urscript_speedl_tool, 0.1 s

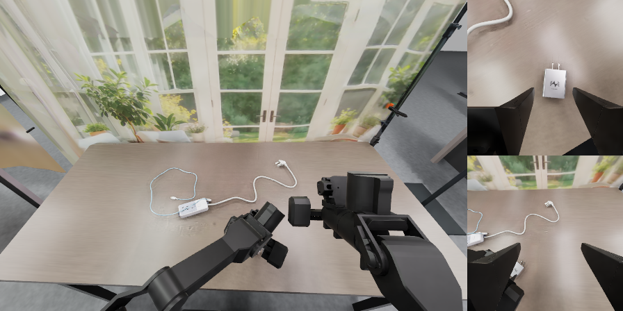R 221 419 257, 1 66 75, 100 0 -2, 85. L 82 626 241, 21 91 35, 85 1 -53, 54. Camera 693, 1 70 72, 100 -1 0

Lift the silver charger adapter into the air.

speedl(in_tool([0.000, 0.000, 0.000, 0.00, 0.00, 0.00]), a=5) # right
rq_move(2) # right
speedl(in_tool([0.016, 0.004, 0.049, -0.05, 0.02, 0.15]), a=5) # left
rq_move(62) # left
